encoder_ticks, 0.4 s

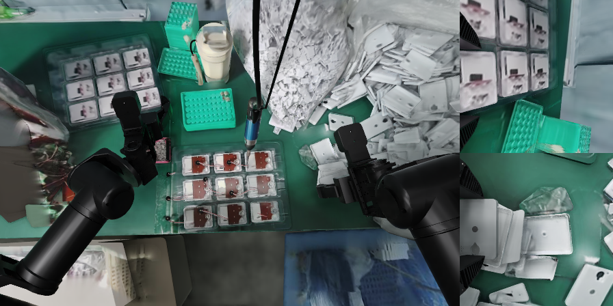R joints -93 -54 94 -71 -91 76 -1, 521 -404 27, 16 1 -99, 28 -96 3, 66. L joints -61 5 -56 -47 68 20 45, 750 80 24, 84 12 -54, 15 -99 1, 78. Camera 413 -138 755, 25 0 -97, 0 -100 0
995,1438,3116,1241,1015,2912,2040,66,1357,2102,1413,1515,2817,2275,2561,78

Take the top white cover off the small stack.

995,1438,3116,1240,1013,2911,2036,64,1354,2102,1404,1520,2821,2271,2562,78
